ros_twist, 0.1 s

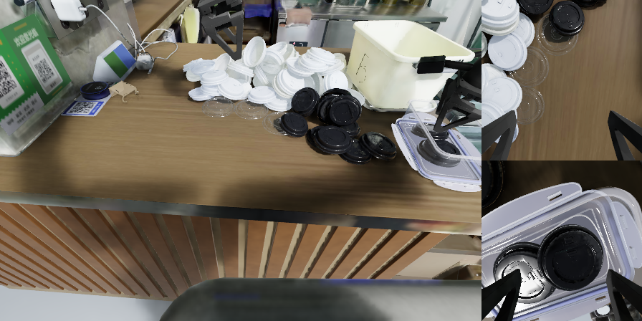R 501 -380 64, 7 14 -99, 84 -55 -2, 75. L 547 74 199, 1 -34 -94, -100 -3 0, 82. Base. Camera 64 62 373, 70 0 -72, 1 -100 1

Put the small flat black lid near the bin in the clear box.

right_twist: {linear: {x: -0.022, y: 0.043, z: 0.141}, angular: {x: -0.03, y: -0.15, z: 0.22}}
right_gripper: {position: 0.071}
left_twist: {linear: {x: 0.000, y: 0.000, z: 0.000}, angular: {x: 0.00, y: 0.00, z: 0.00}}
left_gripper: {position: 0.083}
cmd_vel: {linear: {x: 0.000, y: 0.000}, angular: {z: 0.00}}
